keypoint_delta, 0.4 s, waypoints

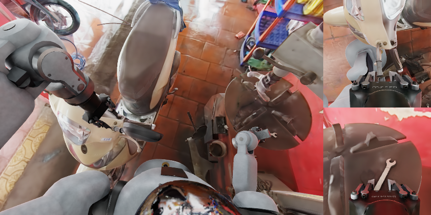R 617 952 204, 72 64 25, 28 7 -96, 34. L -164 515 147, 18 98 -13, 50 2 86, 37. Camera 962, 0 93 36, 100 0 0

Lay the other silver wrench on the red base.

R503502501509502468490497533 L500500500502500504498500496
